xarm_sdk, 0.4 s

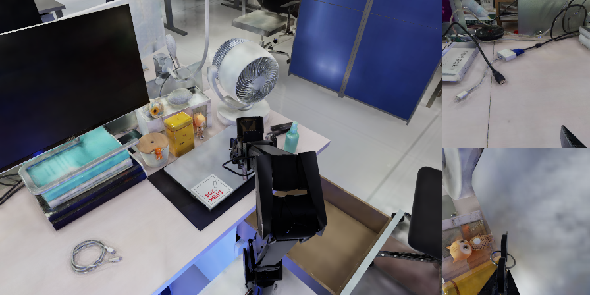R 293 -517 328, 64 -43 -63, -51 37 -77, 4. L 241 283 339, 98 -9 -19, -9 -100 -1, 87. Camera -155 -34 921, 55 -51 -67, -68 -73 0
right.set_servo_cartesian([293.1, -516.8, 328.0, -129.2, 1.0, -124.9])
right.set_gripper_position(40)
left.set_servo_cartesian([241.1, 283.5, 339.0, -177.3, -79.1, -7.9])
left.set_gripper_position(850)

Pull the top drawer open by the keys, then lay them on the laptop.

right.set_servo_cartesian([315.9, -510.8, 291.4, -127.6, 0.4, -123.8])
right.set_gripper_position(0)
